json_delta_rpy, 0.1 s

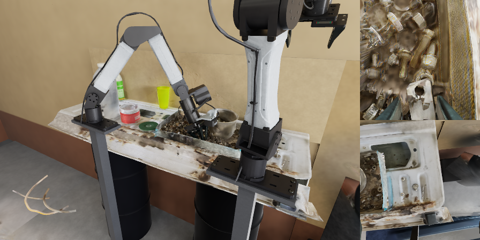R 270 -358 411, 49 -1 -87, -2 -100 0, 98. L 244 -58 19, -1 -49 -87, -100 1 0, 29. Camera -448 -387 440, 77 50 -40, 54 -84 0

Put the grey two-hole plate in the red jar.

{"left": {"position": {"x": -0.1, "y": -0.3, "z": 0.1}, "rotation": {"roll": -0.1, "pitch": 0.1, "yaw": -0.1}, "grip": 0.24}}
